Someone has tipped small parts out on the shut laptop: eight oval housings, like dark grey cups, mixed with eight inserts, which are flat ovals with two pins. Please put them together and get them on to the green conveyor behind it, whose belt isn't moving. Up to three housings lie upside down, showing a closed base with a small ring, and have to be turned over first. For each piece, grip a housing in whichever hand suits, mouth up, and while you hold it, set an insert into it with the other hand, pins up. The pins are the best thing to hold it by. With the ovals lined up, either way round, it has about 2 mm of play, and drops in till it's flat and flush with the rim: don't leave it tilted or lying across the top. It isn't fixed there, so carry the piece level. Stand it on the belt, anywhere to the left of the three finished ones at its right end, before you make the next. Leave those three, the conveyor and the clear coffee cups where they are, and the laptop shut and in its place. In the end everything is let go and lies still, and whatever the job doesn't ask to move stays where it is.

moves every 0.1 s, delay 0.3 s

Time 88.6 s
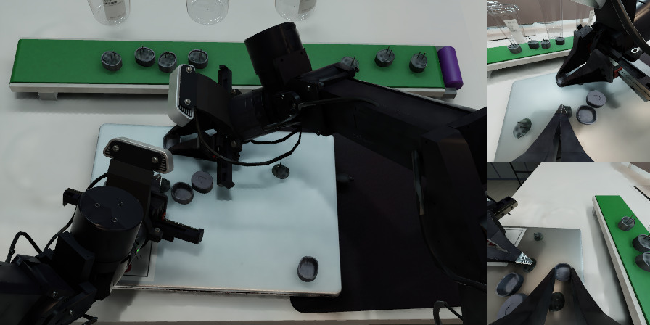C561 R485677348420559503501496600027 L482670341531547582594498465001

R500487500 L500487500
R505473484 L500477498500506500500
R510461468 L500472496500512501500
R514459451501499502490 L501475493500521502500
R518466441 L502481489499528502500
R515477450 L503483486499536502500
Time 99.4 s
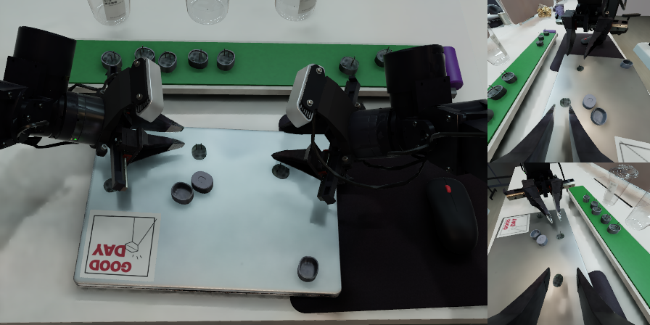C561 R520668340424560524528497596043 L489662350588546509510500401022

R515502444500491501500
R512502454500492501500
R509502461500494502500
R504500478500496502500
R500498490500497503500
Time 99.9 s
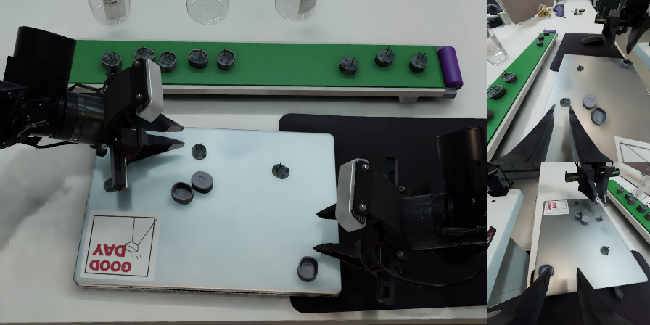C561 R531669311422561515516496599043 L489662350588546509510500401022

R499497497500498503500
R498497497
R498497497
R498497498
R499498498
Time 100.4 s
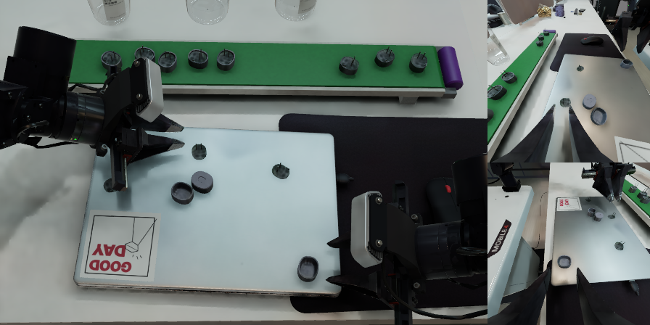C561 R534670304422561512512496599043 L489662350588546509510500401022

hold
hold
hold
hold
R496505501500501500500 L504505501500501500500
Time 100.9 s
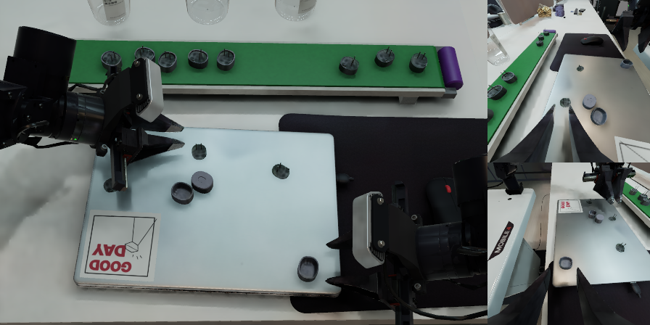C561 R533669304420559511511496599043 L489662350588546509510500401022

R492510501500502500500 L509509502500502500500
R489515503500504500500 L514515502500503500500
R488517505500505499500 L517519502500504500500
R492514506501505498500 L513515502
R495510506501504498500 L509510502
R498507505501503499500 L505506502
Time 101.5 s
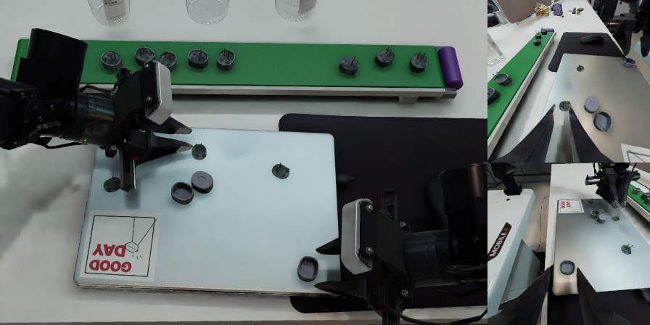C561 R530673303420558512513497599043 L493666351589546507508500400022

R499505504 L503505502
R500504503 L502505502
R501503502 L502505501
R502503502 L501504501
R502503502 L500504501
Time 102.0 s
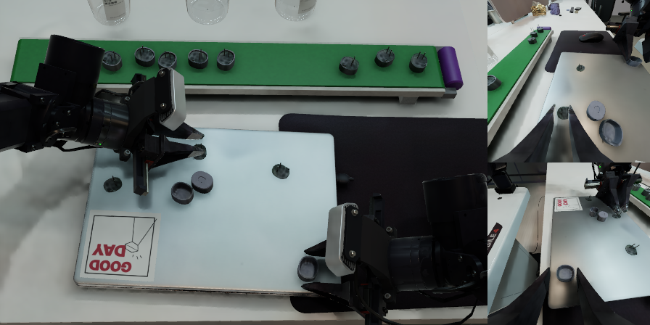C561 R527676304420558515516496599043 L496668351589546505506500400022

R501503502 L500504501
R501503501 L500504501
R501502501500500499460 L500504501500500501478
R500501500500500499460 L500503501500500501478
R500500500500500499472 L500501500500500501490
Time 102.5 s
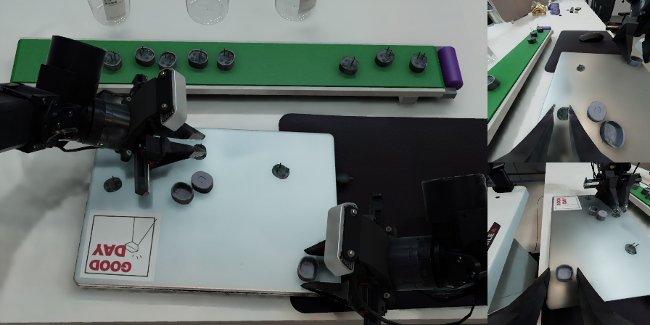C561 R527676304420558516517496599043 L496669351589546505506500400022

R500500500500500500474
R500500500500500500474 L500501500
R500499500500500500474
R500493500 L500494500
R500486500 L500487500
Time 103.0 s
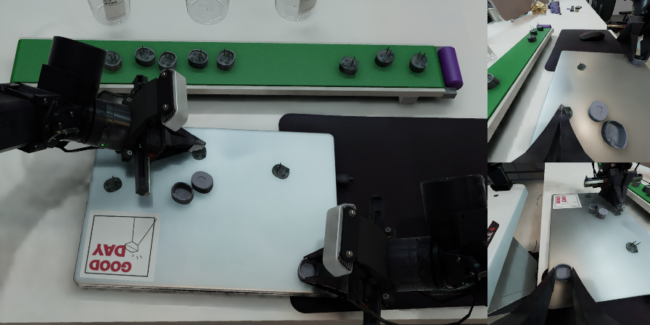C561 R527677304421559516517496598027 L496670352589546505506500400001

R488477507500498500490 L494470488
R475471513499496500490 L487455477501502500500
R458472522499494501490 L480450462501504500500
R447478528498493501490 L475455450499506500500
R443482531499493500490 L482465450498506500500
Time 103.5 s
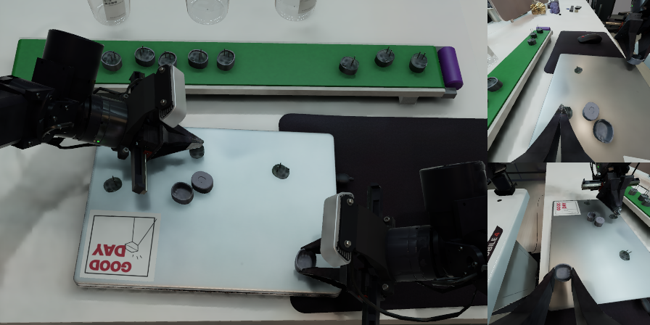C561 R524670306421559515514495599027 L495663349588547505506499400001

R443481532500494501490 L490473456499505500500
R457486524500496500490 L500488473499503500500
R471491516499497500490 L507498487
R487497508 L506502496
R496500503 L503501500
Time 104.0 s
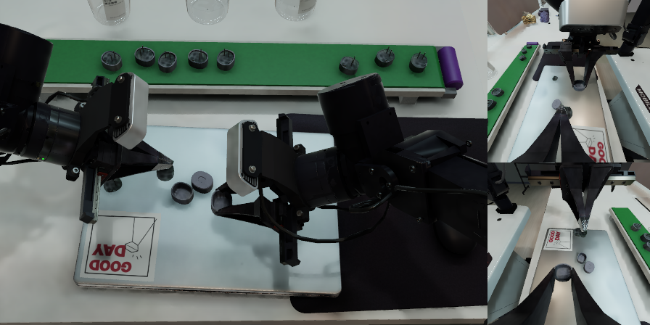C561 R499660319418558504502495600027 L488645330588548500499501400001

hold
hold
hold
hold
L506500499500500496500
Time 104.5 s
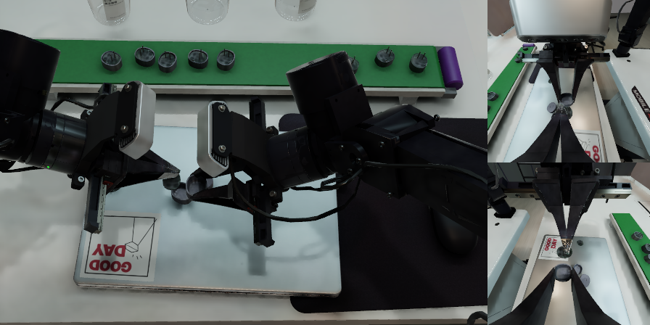C561 R494658322419558502499496600027 L490645328588548498498500400001

L511499499500500492500
L516498499500501489500
L517497499500501487500
L515499499500501489500
L513499500500500491500
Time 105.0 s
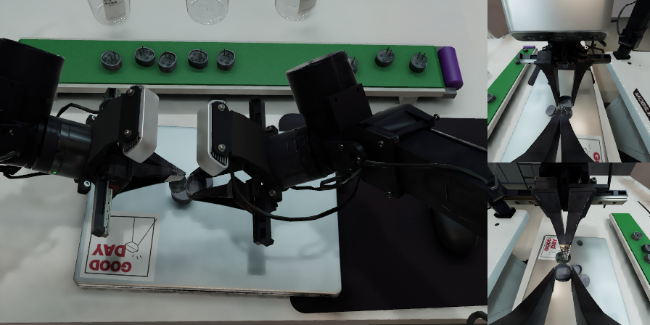C561 R494658322419558502500496600027 L492646328590544499499500400001

L508500500500500495500
L503502501
L500502500
L499502499
L496502499
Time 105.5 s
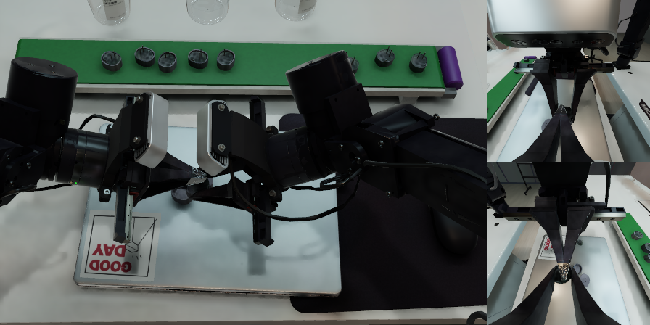C561 R494658322419558502500496600027 L497646328595533499499501400001

L494502499
L494502499499501503500
L494502499499501506500
L496503499499500510500
L498504500500499512500
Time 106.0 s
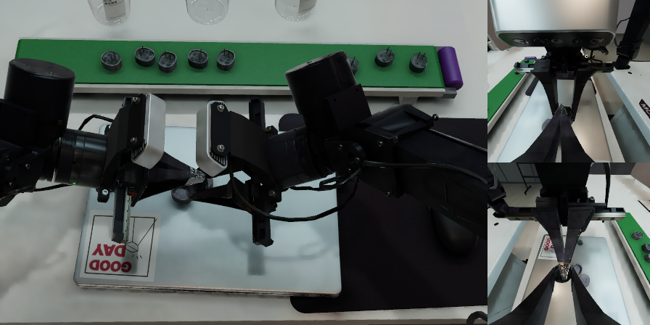C561 R494659322419558502500496600027 L497647327595532499498501400001

L500504500501499511500
L502503500500500510500
L501503499500500506500
L500502499
hold
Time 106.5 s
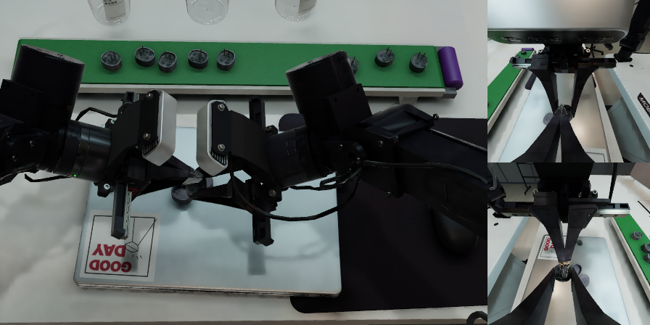C561 R494658322419558502500496600027 L496647328590544498498500400001

L499502500
L499502500
hold
hold
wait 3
L499501500500499501514
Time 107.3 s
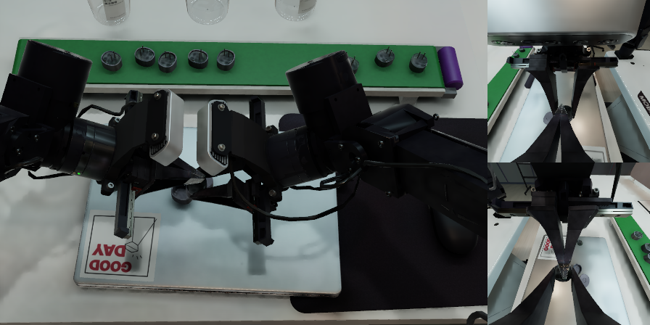C561 R494658322419558502500496600027 L497647328588547498498500400001

L499501500500499501510
L498498500500500500506
L498494500
L490488499
L483482499
R504501511500503500490 L471477496500496498505
R508503522500505500490 L463476491501492498505
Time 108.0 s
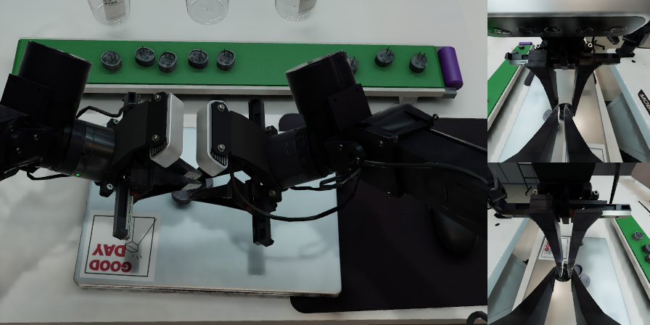C561 R494658322418558502499496600027 L495648328587549498499499400010

R514507540500508499490 L455483485501485498509
R518510549499511499490 L451490483500480499506
R523511559499513499490 L443494482500473500506
R525512567499515499490 L437494482501469500500
R526513570499515499490 L433495480500467501500
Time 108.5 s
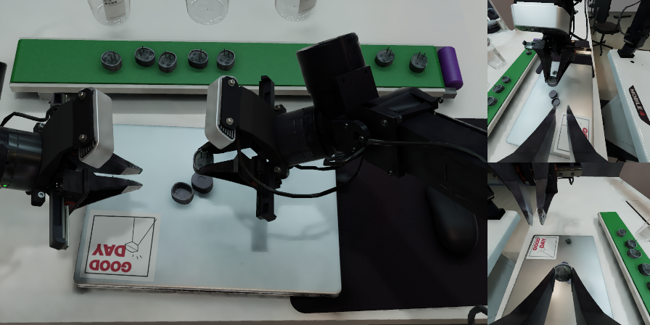C561 R497658333418557509507495600027 L478642323586550512514500401018

R527514570499516499490 L431496478499467501500
R524513563499515499490 L434498478498469500500
R522512557499514498490 L440499478497472499500
R516513543499511498490 L453499480498478499500
R513516532498508499490 L463498483500483499500
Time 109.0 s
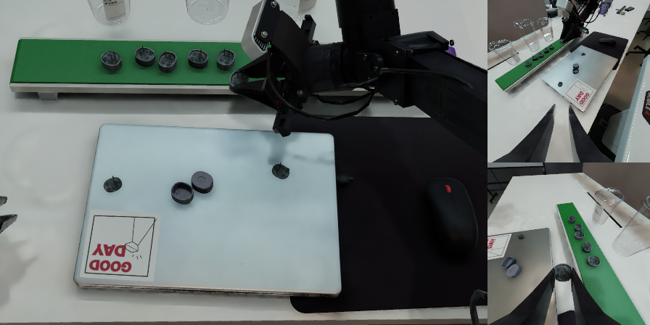C561 R506662365422556527529495595027 L445640314565552555563502423022

R507519516498505499490 L478496490501490499500
R504519506498503498490 L490495495502496499500
R501518501 L498494499503500499500
R501520499 L501494501503501499500
R501519499 L502494502503502499500
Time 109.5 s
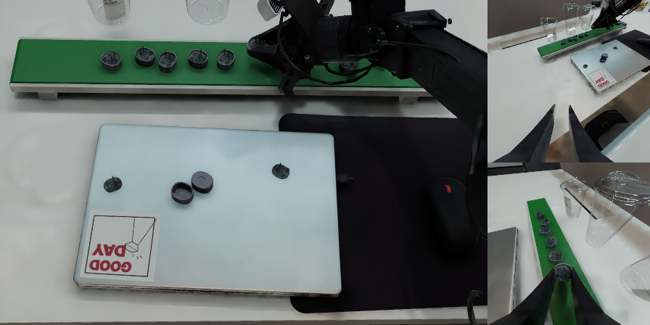C561 R511667382426557536541496591027 L424641306543556571586499449022

R501516500 L502494503503501499500
R501511501 L502494503503501499500
R501508500 L502494503503501499500
R501507500500501499517 L502496502
R501507500499501499517 L501497501
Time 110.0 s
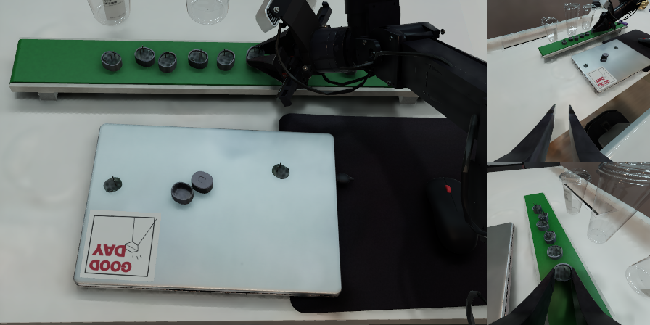C561 R511672381426557536541496591027 L423641305543556571586500449022

R501506500499501499514
R501506500
R501505500
R501504500
R500503500
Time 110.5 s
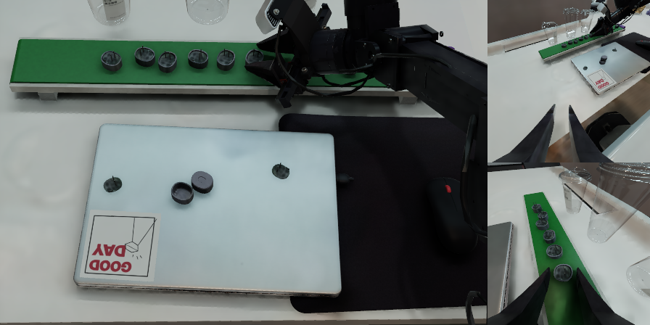C561 R511673381426557536541496591043 L424639306544554572585501448022

R500502499
hold
hold
hold
hold
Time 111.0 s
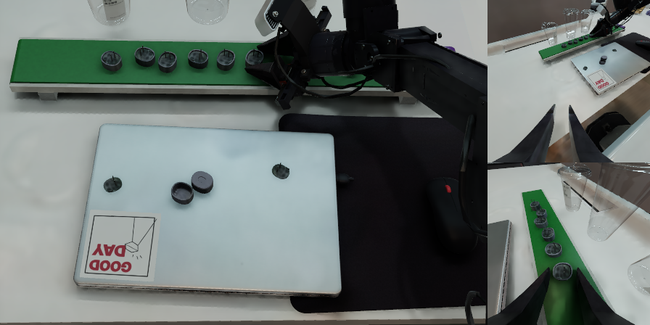C561 R511674381427558536542496591043 L424639306544554572585501448022

R502493499
R504487498
R506479495501502500500
R507473492501504500500
R500478485501512500500
R494486479500518500500
R483493473501526501500
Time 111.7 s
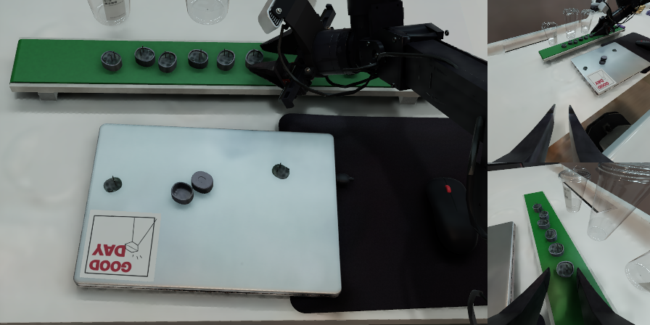C561 R512670380428558537543497590043 L424639306544554572585501448022

R480495471502531501500
R477495467502538502500
R477496464502542502500
R477497460502545503500
R480498458502547503500
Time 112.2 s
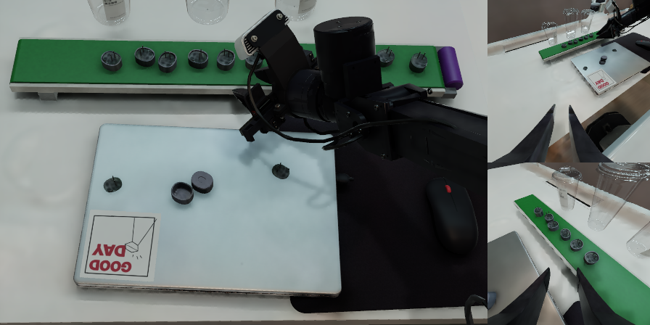C561 R505668365446561558571495570043 L424639306544554572585501448022

R483499458502548503500
R485502458501547502500
R489506459501543500500
R493506461501540499500
R498505467501534499500
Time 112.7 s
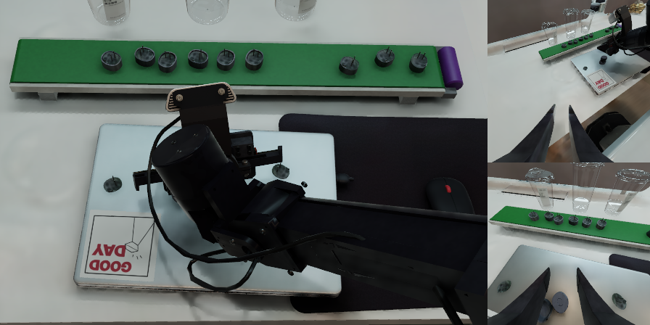C561 R488667346494559580599495511043 L424639306544554572585501448022

R502503472502528498500
R506500483502519498500
R508497490503511497500
R507495498503505498500
R505496501502502498500
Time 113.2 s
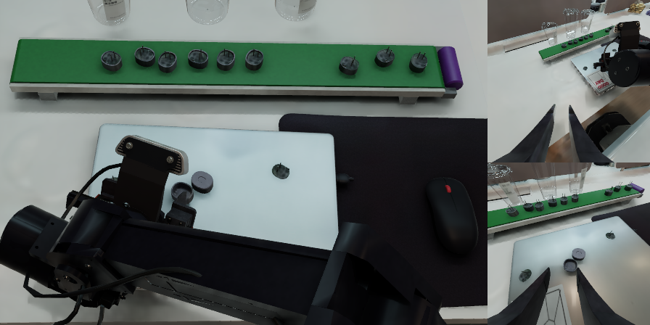C561 R481671332533560573592496462043 L424639306544554572585501448022

R503496502502500497500
R503496502502500497500
R503497502502500497500
R503497502502500497500
R502497502
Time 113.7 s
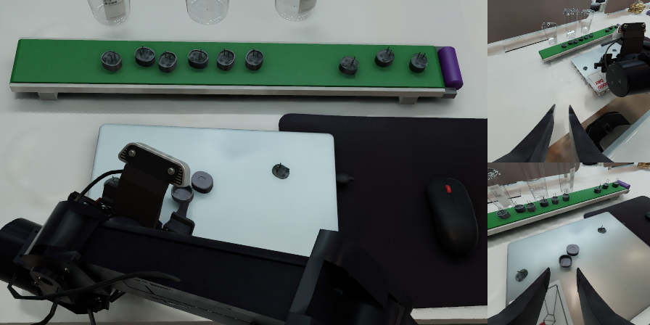C561 R482670331538560571589497455043 L424639306544554572585501448022

R501498501
hold
hold
hold
hold
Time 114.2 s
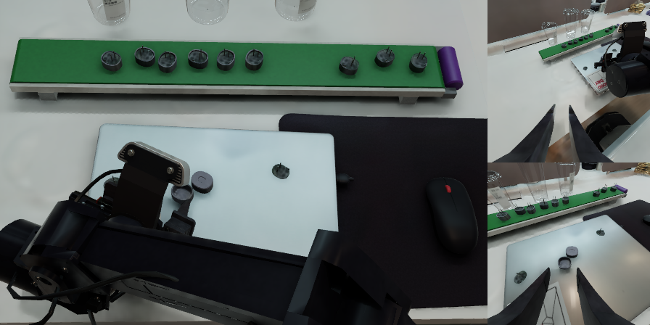C561 R482670331539558572589495455043 L424639306544554572585501448022

R502505504
R503510507
R505515510
R505518512500501500500
R504515510
R503510507
R501505503
